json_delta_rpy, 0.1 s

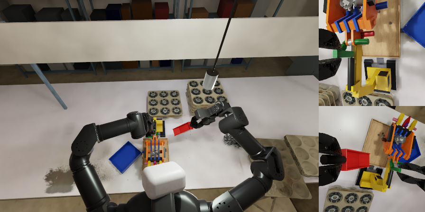R 481 -224 417, 20 43 -88, 93 20 31, 18. L 509 25 313, 23 -27 -94, 97 -3 25, 16. Camera -57 16 1258, 64 -3 -77, -5 -100 0

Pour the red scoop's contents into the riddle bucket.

{"right": {"position": {"x": 0.3, "y": 1.4, "z": 0.6}, "rotation": {"roll": 0.0, "pitch": -0.2, "yaw": 0.1}, "grip": 0.00}, "left": {"grip": 0.00}}
